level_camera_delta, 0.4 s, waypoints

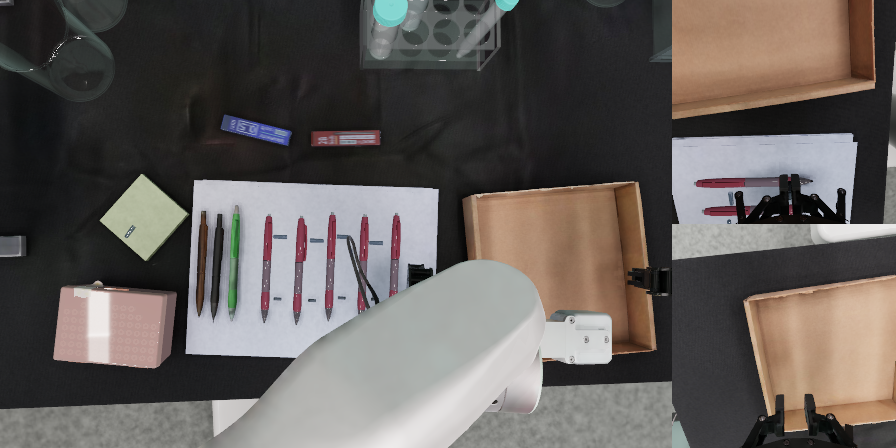R 336 481 -37, 0 100 0, -100 0 4, 19. L 99 548 -72, 8 100 0, -4 0 -100, 3. Camera 594, 2 100 4, 100 -2 0

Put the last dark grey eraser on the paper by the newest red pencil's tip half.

R500500500500500500501 L500520502500501499497
